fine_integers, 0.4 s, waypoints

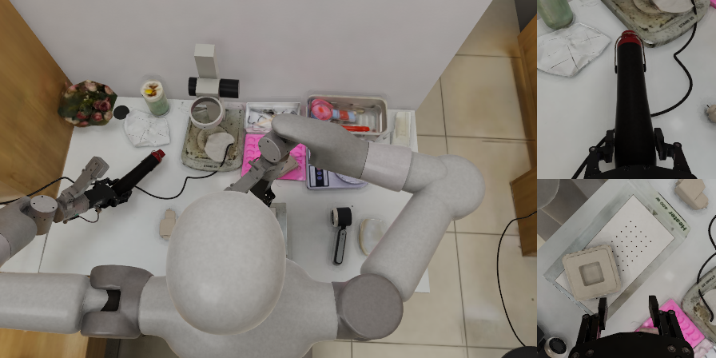R 279 -4 220, -21 24 -95, 66 75 4, 49. L 336 387 80, 54 -44 -72, -63 -78 1, 48. Camera -46 -40 1261, 34 0 -94, 4 -100 1
27851,-448,22015,-9976,-26688,-2171,4885,33599,38709,7981,25433,-8906,10286,4799

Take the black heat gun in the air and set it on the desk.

26343,-157,22030,-8728,-27607,-1458,3666,33528,40289,5241,25792,-8381,10485,429
